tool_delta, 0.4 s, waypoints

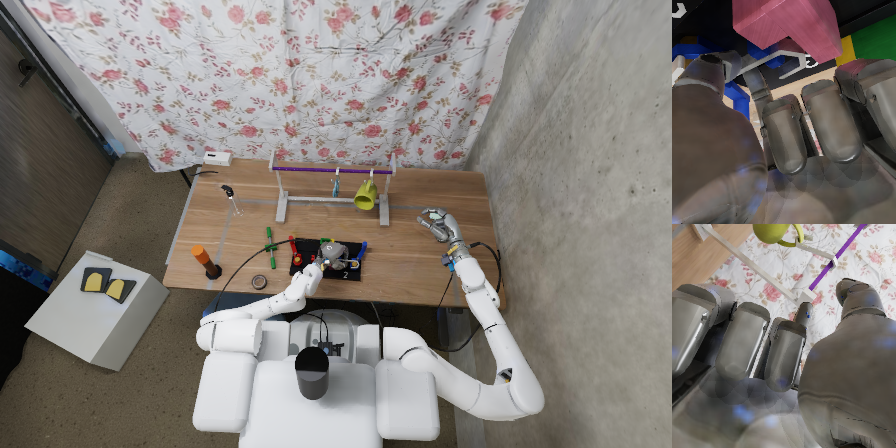R 306 1072 667, -84 29 46, -53 -30 -79, 28, tips -62 -142 236, -58 -178 236, -29 -143 139, -8 -144 135, 11 -149 126. L 48 1378 637, 31 95 8, 2 -9 100, 3, tips -57 160 216, -58 172 217, -33 154 124, -12 156 120, 8 162 113. Camera 1420, 0 86 51, 100 0 0

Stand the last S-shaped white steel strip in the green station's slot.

R500501500500500500502t500499500i500501500r500500500 L492502476501500501497t500500500i500500500r500500500
